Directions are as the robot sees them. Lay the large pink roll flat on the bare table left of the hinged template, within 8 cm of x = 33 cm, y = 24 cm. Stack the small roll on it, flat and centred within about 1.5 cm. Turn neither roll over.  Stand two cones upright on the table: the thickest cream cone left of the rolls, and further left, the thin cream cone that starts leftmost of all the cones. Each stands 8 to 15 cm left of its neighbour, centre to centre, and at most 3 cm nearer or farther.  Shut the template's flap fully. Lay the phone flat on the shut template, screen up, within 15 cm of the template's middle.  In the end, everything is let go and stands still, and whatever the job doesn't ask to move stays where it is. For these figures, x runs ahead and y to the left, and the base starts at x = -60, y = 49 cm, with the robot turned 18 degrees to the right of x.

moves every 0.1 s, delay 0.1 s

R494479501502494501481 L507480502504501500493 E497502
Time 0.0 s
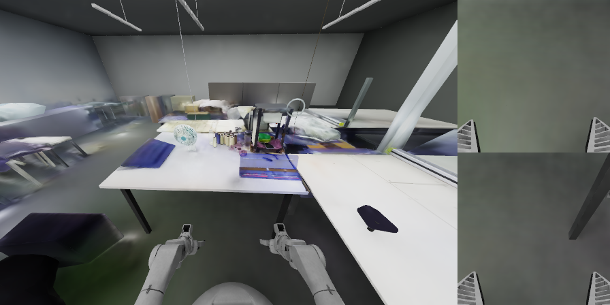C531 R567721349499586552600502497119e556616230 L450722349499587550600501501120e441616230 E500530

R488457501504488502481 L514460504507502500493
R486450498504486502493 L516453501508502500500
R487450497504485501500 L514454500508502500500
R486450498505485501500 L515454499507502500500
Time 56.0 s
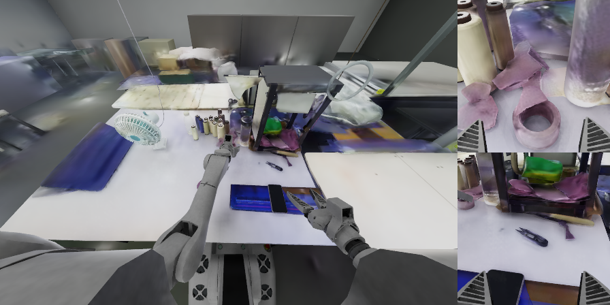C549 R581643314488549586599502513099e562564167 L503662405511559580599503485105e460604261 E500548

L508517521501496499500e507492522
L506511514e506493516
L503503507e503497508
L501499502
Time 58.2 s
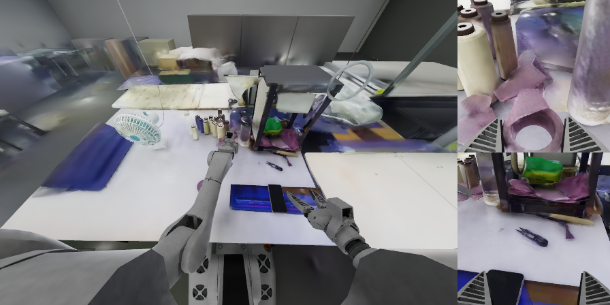C549 R581643314488549586599502513099e562564167 L503654403510556582599500488066e460604259 E500548

L476480462501501501490
L479478462501501501490
L483479461501502500490
L482478462
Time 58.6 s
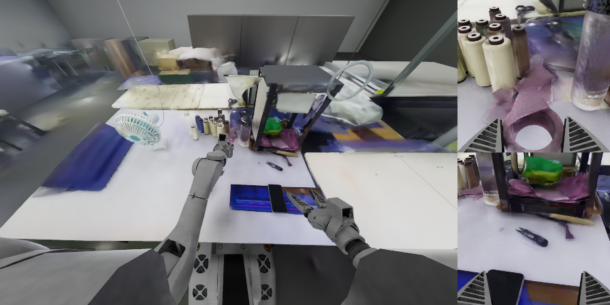C549 R581643314488549586599502513099e562564167 L494644389511554583599501486066e452607246 E500548

L482478462501502500490
L491488477
L497500491
L501503497
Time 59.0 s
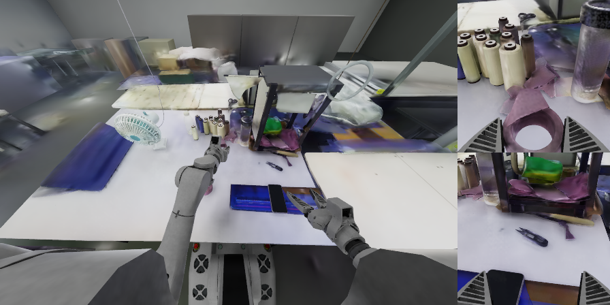C549 R581643314488549586599502513099e562564167 L490638380512553584599502485066e447608237 E500548

L501502498
L501501499
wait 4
L497504495e499500494
L488514482499499499490e494498477
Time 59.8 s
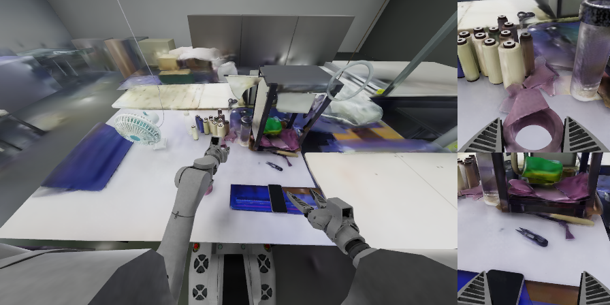C549 R581643314488549586599502513099e562564167 L490639379513554583599501484066e446607233 E500548

L474525466498498498490e487495455
L467532449e481488436
L465532436498501500490e478478425
L465527429497502501490e477469423
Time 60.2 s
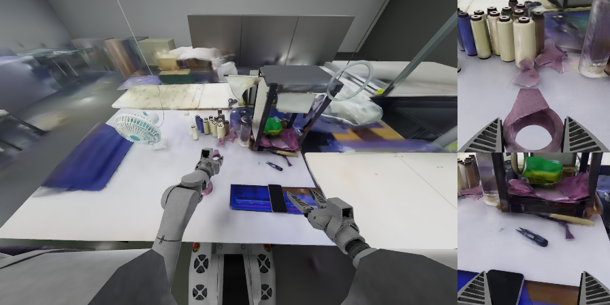C549 R581643314488549586599502513099e562564167 L478649361513555582599498485066e440602214 E500548

L469518429497503502490e478461429
L478510435498505503490e480459439
L486505448499505503490e484463454
L492502467499504502490e490475472
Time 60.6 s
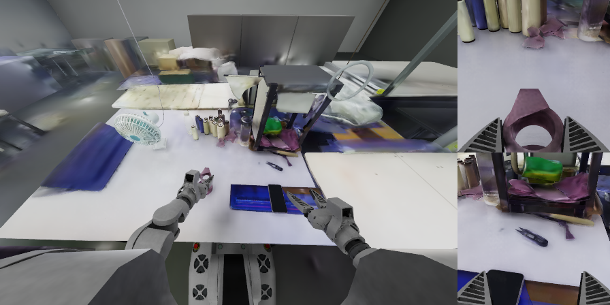C549 R581643314488549586599502513099e562564167 L468654336516558580598501480066e433590191 E500548

L497500486e496489489
L498498498
L498498501
L498499501
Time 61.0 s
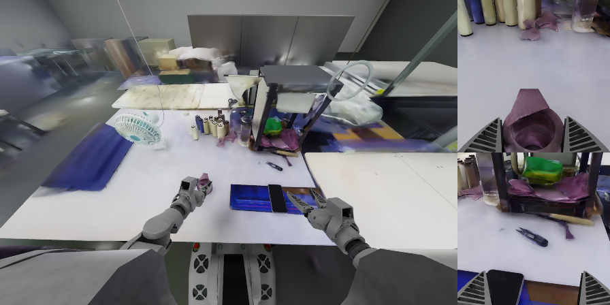C549 R581643314488549586599502513099e562564167 L468654333517558579598501478066e431585186 E500548

L499499501
L499498502
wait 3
L500504501e501500500
L500511500e501501501
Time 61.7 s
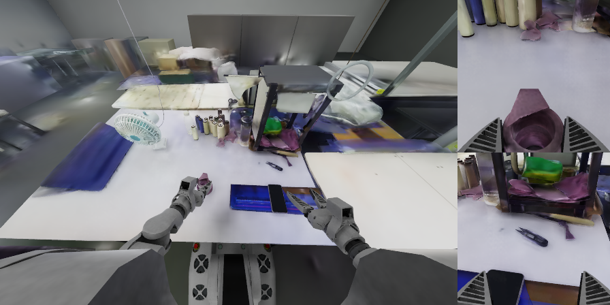C549 R581643314488549586599502513099e562564167 L467654333517558580598502478066e431585186 E500548

L500513500e501501501
L500507500e501501501
L500502501
hold
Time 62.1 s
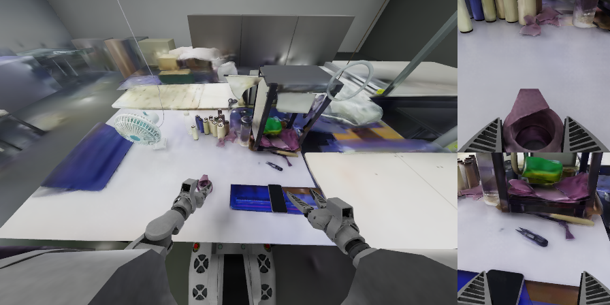C549 R581643314488549586599502513099e562564167 L467658333517558579598502478066e431585186 E500548

hold
hold
L500500501500500500516
L501500500500500500516
L500500500500500500515
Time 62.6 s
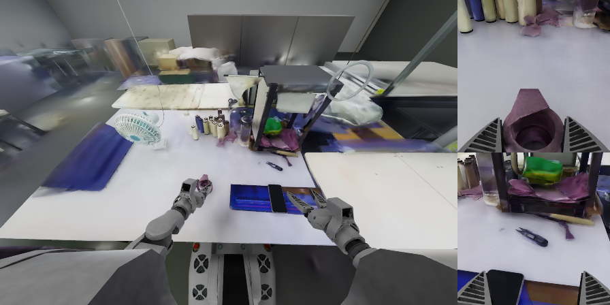C549 R581643314488549586599502513099e562564167 L467658333517558580598502478077e431586186 E500548

hold
hold
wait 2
L501479504501499500500
L502459509501498500500
